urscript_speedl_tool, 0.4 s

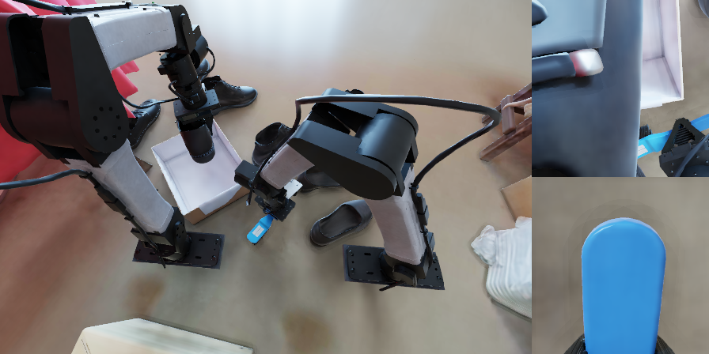R 12 673 229, 6 100 3, 77 -3 -64, 22. L -164 457 375, 11 98 -17, 94 -5 34, 8. Camera 714, -3 89 46, 100 3 0

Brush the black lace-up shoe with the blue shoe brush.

speedl(in_tool([-0.002, 0.001, 0.018, 0.01, 0.00, 0.00]), a=5) # right
rq_move(255) # right
speedl(in_tool([0.005, 0.003, -0.002, -0.01, 0.03, 0.01]), a=5) # left
rq_move(255) # left
